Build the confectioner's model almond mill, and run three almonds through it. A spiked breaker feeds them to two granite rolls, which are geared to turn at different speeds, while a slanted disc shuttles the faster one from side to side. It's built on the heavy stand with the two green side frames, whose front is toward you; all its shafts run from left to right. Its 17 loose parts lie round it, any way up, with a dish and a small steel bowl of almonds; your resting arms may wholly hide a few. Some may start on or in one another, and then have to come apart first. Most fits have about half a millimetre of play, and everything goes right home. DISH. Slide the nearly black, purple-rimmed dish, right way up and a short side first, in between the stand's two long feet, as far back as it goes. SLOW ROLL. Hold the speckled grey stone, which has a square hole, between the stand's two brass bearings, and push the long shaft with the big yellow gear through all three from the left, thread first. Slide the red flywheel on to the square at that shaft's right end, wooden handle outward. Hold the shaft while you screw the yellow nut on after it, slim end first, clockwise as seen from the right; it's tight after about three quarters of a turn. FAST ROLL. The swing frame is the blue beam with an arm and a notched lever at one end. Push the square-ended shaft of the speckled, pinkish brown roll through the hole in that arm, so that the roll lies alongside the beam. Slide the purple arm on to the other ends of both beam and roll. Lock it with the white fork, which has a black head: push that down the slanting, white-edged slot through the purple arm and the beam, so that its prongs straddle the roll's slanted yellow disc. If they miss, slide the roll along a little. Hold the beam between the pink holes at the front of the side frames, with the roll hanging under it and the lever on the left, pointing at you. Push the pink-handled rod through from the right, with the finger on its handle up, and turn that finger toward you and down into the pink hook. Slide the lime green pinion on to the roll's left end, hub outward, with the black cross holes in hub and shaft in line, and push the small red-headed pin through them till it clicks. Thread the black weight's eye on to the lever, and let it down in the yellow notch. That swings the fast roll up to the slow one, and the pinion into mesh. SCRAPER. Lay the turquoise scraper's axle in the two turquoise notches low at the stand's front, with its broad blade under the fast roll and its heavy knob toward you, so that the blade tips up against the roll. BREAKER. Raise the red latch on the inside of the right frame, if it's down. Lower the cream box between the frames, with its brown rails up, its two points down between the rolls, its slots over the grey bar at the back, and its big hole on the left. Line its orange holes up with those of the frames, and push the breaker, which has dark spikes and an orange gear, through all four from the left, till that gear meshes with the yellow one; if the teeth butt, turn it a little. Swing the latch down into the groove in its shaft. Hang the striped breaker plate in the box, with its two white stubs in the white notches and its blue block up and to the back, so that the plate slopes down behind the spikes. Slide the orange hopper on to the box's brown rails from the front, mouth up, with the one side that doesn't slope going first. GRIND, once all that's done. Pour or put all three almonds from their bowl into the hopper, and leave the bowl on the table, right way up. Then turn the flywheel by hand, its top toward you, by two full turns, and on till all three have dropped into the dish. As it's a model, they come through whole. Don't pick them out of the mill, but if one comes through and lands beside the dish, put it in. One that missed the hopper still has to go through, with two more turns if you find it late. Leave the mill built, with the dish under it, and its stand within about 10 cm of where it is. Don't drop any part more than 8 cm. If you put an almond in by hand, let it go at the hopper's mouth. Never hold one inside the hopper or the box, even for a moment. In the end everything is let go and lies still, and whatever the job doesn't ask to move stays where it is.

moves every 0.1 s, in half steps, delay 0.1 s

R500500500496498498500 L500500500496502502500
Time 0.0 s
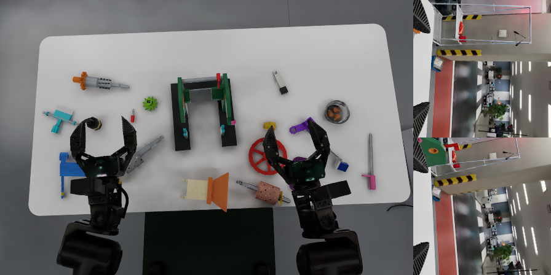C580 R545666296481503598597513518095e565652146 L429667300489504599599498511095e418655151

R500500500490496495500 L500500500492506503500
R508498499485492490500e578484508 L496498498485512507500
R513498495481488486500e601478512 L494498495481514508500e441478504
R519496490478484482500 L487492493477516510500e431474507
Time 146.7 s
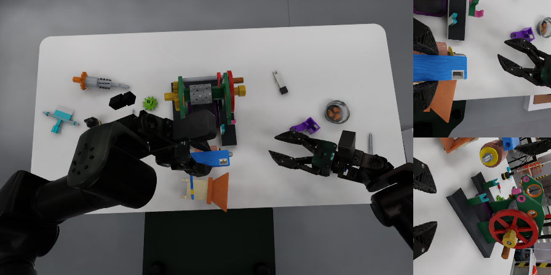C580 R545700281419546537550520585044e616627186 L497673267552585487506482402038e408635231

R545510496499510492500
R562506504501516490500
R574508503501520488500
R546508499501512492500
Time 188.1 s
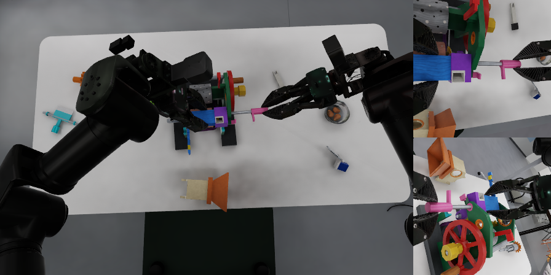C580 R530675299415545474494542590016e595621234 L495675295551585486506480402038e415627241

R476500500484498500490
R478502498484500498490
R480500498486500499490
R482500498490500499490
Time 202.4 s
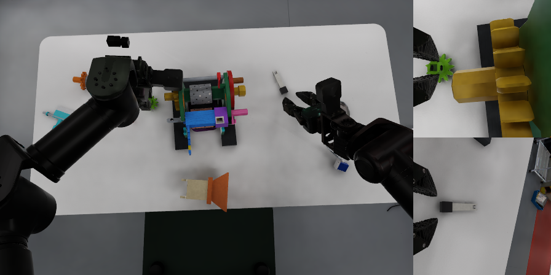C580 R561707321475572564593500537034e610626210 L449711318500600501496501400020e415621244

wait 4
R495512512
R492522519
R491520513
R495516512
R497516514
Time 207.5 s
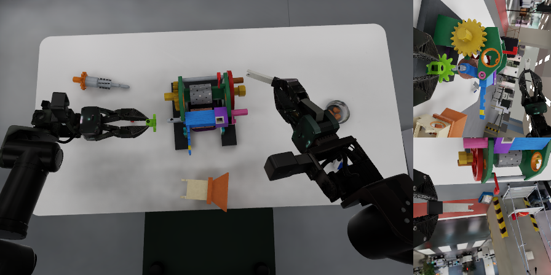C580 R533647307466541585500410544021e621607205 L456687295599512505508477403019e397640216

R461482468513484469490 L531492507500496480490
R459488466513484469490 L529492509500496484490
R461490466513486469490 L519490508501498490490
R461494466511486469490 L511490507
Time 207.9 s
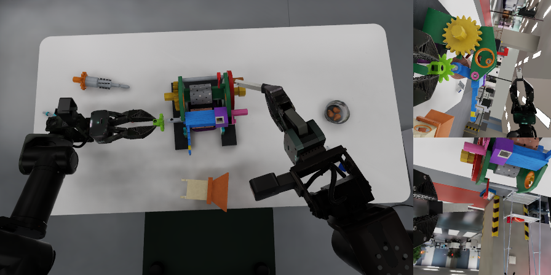C580 R525642301467539586471409530020e618610210 L460687295600502507508474404019e402643217

R463496468511484467490 L507490507
R465496470511486467490e487518513 L507490507
R468500475511488467490e487522513 L507488507
R468502475511486467490 L507488507
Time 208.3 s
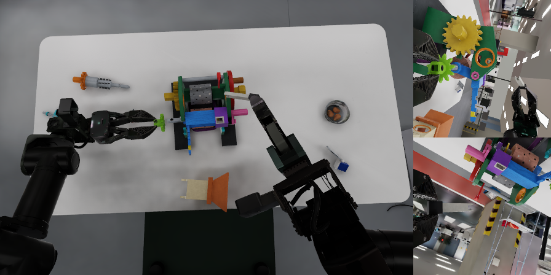C580 R519639296468538587449416518020e616612214 L460687295600501507508474404019e403644217

R470504475511486467490 L505490507
R470500477513488467490 L504494504
R472502479513488467490
R472504479511488465490
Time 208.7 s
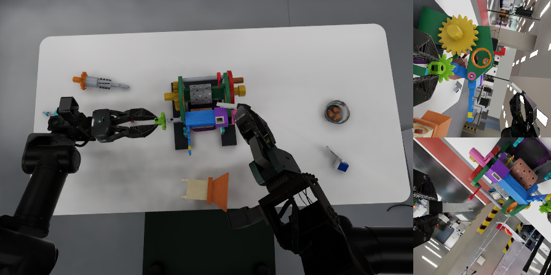C580 R513639291469538587429430505020e613614217 L461686296600501507507475403019e403644217

R476504482511488465490
R474504483513488467490
R479508486511490465490
R479510486510490465490
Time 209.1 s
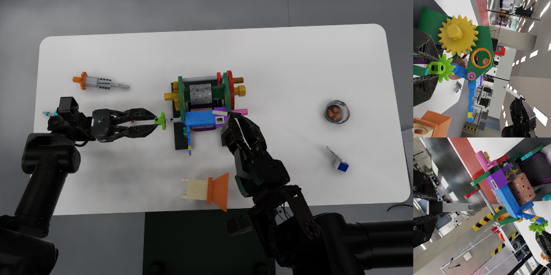C580 R509641287473538588413451494020e610614222 L461686296600501507507475403019e403644217

R481506488511490465490
R481510490512492463490e478508524
R485514492510494463490e471512527
R486514495508496465490
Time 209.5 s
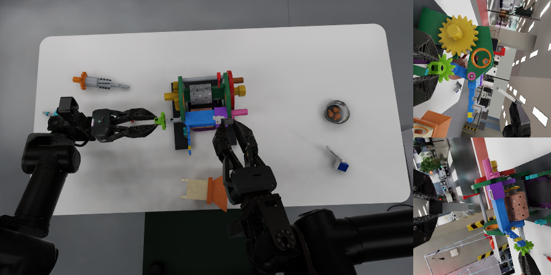C580 R505643285478538590404478486020e604615228 L461686296600501507507475403019e403644217

R490516499503504466490
R490518499499510468490
R490508499500504482490
R492504503500502496490
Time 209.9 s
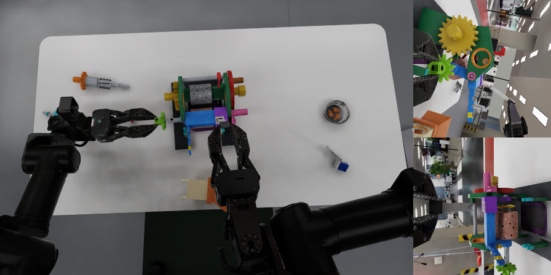C580 R504646285490541591401499490020e596617235 L461686296600501507507475403019e403644217

R502512504498504498490e492518495
R500516502e493522493
R500518502498504498490
R498518502
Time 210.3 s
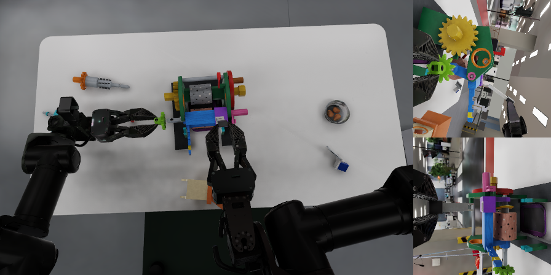C580 R504649286493541591400500492020e595619236 L461686296600501507507475403019e403644217

R498512502498502498490
R500508500
R500504498
hold
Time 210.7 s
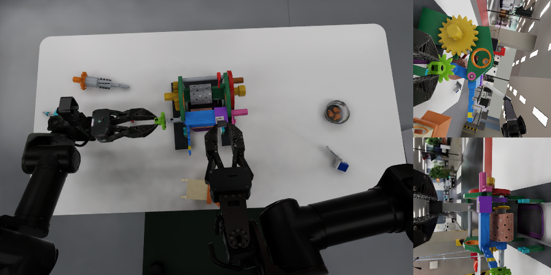C580 R504650286494542591400501493020e593620236 L461686296600501507507475403019e403644217

hold
R502508500
R502514502
R500514500
R502512500
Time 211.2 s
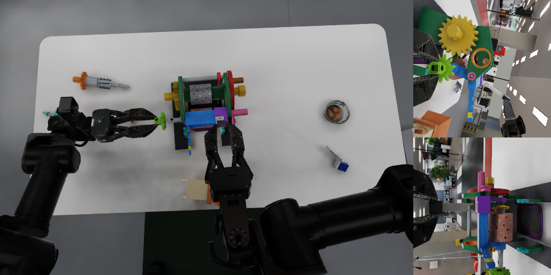C580 R504652286494542591400501493020e593621235 L461686296600501507507475403019e403644217

R500510502
R500510500e505514486
R500508498e506516484
R502508498
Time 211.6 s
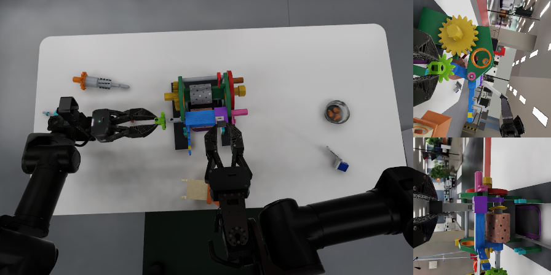C580 R504653286494542590400501493020e593623234 L461686296600501507507475403019e403644217

R502508502
R502510502
R502510502
R500508502
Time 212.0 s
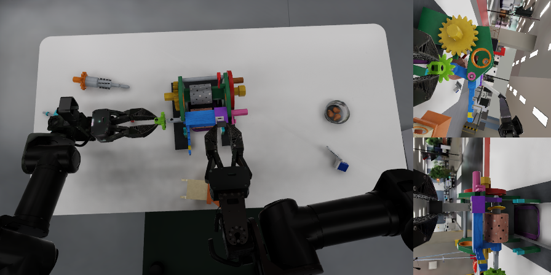C580 R504654287494542591400501493020e594624233 L461686296600501507507475403019e403644217

R502504500e505506490
Re505506490
hold
hold
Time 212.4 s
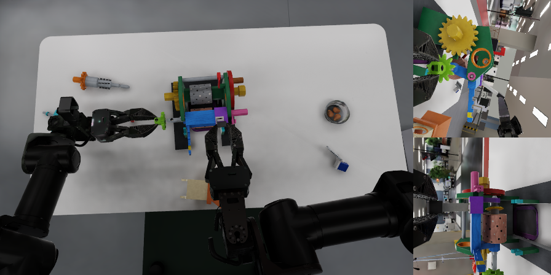C580 R504655287494542591400501493020e594625232 L461686296600501507507475403019e403644217

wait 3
R500506502500498502490
R499512506
R500512504
R500512504
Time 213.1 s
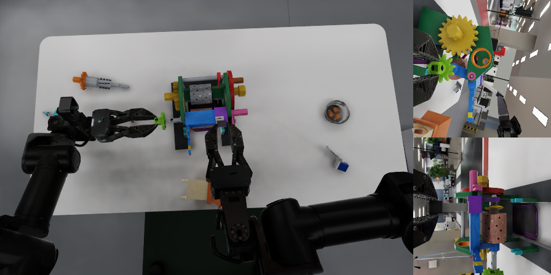C580 R504656288493542590400500492021e595625232 L461686296600501507507475403019e403644217

R500514504
R500510502
R500504500e499510492
Re499510492
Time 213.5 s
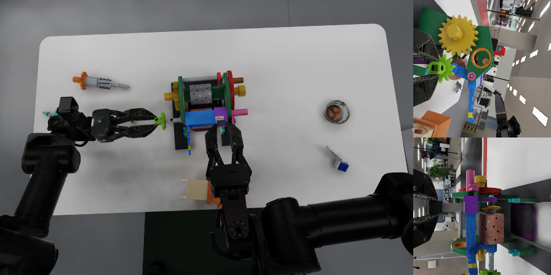C580 R504658288493542590400500492021e595626231 L461686296600501507507475403019e403644217

hold
hold
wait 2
R500512504
R499522508500498498490
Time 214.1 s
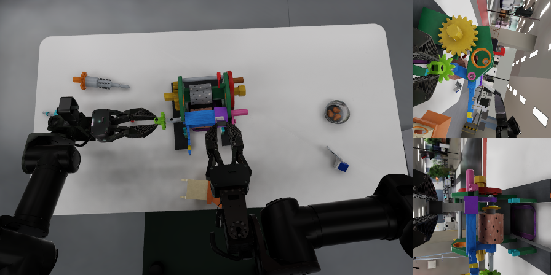C580 R504659289492542590400500491021e595627230 L461686296600501507507475403019e403644217

R499520506
R499518506
R499518506
R501516506
